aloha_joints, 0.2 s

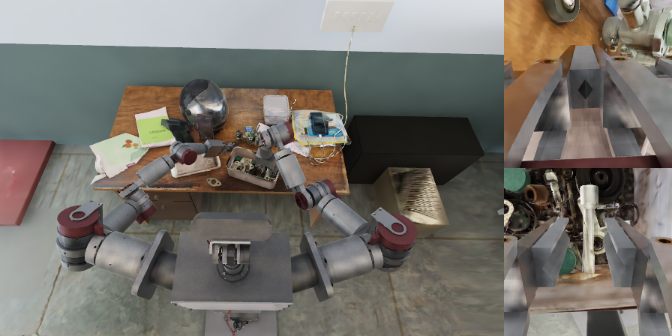R joints 164 -110 -79 -41 -22 105 46, 464 -115 80, 18 -7 -98, -39 -92 0, 27. L joints 34 90 -45 -41 -57 36 -64, 616 41 38, 43 -66 -62, 29 -55 78, 0. Camera -179 -34 1234, 50 -1 -87, 1 -100 2
[0.585, 1.572, -0.787, -0.720, -0.998, 0.627, -1.114, 0.00, 2.865, -1.911, -1.371, -0.713, -0.383, 1.832, 0.802, 0.33]

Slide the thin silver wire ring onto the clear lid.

[0.481, 1.698, -0.821, -0.428, -1.129, 0.563, -0.924, 0.00, 2.865, -1.911, -1.371, -0.713, -0.383, 1.832, 0.802, 0.32]
